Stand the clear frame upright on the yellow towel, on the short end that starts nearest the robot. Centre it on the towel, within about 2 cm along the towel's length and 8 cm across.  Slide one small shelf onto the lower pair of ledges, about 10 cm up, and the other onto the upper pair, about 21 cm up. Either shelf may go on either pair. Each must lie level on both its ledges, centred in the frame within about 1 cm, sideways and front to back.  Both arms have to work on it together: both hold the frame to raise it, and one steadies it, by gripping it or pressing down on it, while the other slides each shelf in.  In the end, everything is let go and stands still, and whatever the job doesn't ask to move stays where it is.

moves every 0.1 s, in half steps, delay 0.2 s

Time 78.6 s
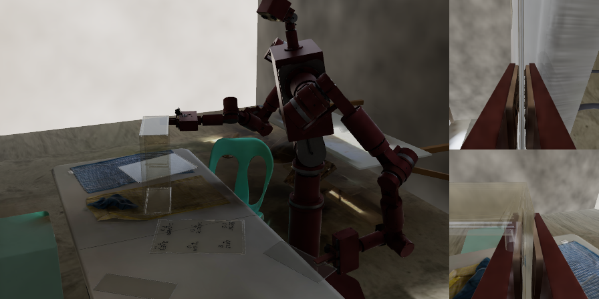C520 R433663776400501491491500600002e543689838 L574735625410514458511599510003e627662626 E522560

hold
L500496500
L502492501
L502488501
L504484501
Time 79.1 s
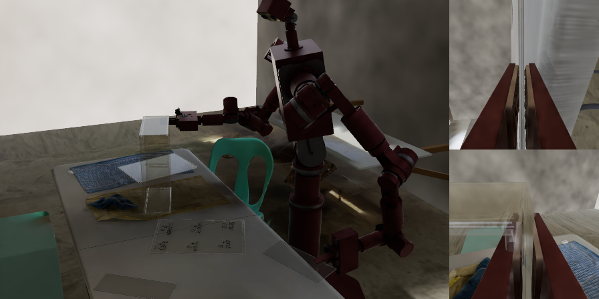C520 R433663776400501491491500600002e543689838 L573735625410514458511599510003e627661626 E522560

L504480501
L502476501
L495474502
L489476500
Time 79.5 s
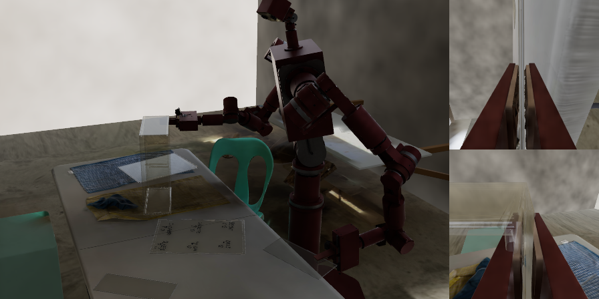C520 R433663776400501491491500600002e543689838 L574731625410514458511599510003e629658624 E522560

L487476499
L487474501
L487474501
L491480501
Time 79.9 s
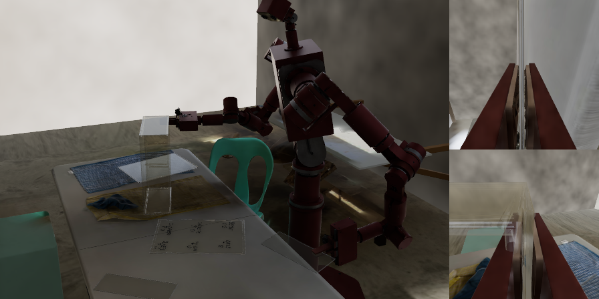C520 R433663776400501491491500600002e543689838 L571725626410514458511599510003e630655620 E522560

L491480501
L489478500
L487476499
L487476501
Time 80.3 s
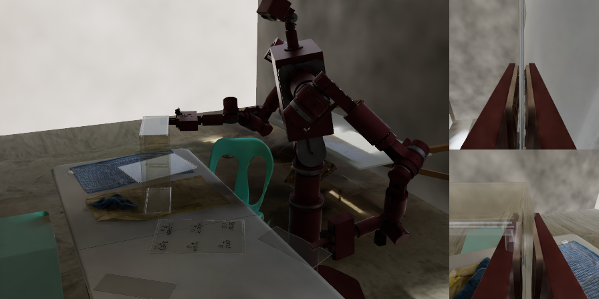C520 R433663776400501491491500600002e543689838 L569721626410514458511599510003e631652617 E522560

L487474501
L489478500
L489480500
L487478501
